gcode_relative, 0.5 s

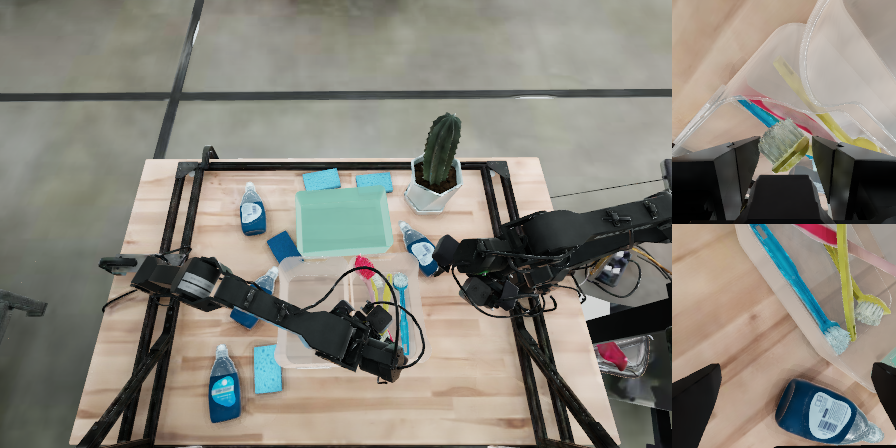R -44 -234 170, -7 34 -94, 54 80 25, 79. L -137 -77 86, 24 -45 -86, 70 69 -17, 41. Camera -255 13 928, 42 1 -91, 0 -100 -1

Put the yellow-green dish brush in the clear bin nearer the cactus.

T1 G91 G1 X0.0 Y0.0 Z0.0 A0.0 B0.0 C0.0 S79.3
T2 G91 G1 X0.2 Y0.3 Z-8.5 A-0.2 B0.0 C0.1 S10.3
